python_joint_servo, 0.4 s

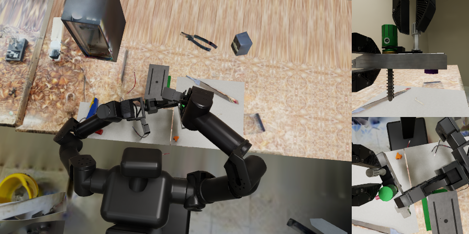R joints 7 -145 -46 -119 -88 57 57, 345 -152 258, 6 11 -99, 99 -17 4, 31. L joints -40 40 -45 -123 -33 -12 -27, 417 -111 199, 34 -94 -9, 4 11 -99, 26. Camera -20 -146 1445, 28 3 -96, 13 -99 0
right.servo_j([0.122, -2.528, -0.800, -2.079, -1.528, 0.998, 0.990])
right.gripper.move(0.031)
left.servo_j([-0.701, 0.704, -0.791, -2.150, -0.579, -0.215, -0.465])
left.gripper.move(0.026)

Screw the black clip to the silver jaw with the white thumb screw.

right.servo_j([0.251, -2.257, -0.840, -2.169, -0.824, 0.232, 1.374])
left.gripper.move(0.000)
